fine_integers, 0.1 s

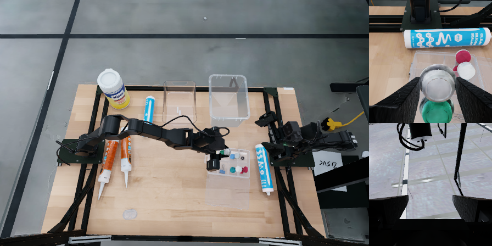R -13 -258 326, -5 85 53, -99 -13 10, 80. L -24 -171 120, -6 -86 -51, -100 5 3, 34. Camera -289 9 1040, 40 0 -92, 1 -100 0
-1284,-25776,32628,-7844,8331,15862,7980,-2447,-17107,11979,15514,-16036,8526,3405

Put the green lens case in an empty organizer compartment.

-1285,-25776,32622,-7837,8323,15867,7980,-2082,-17789,11325,15130,-16053,8719,0
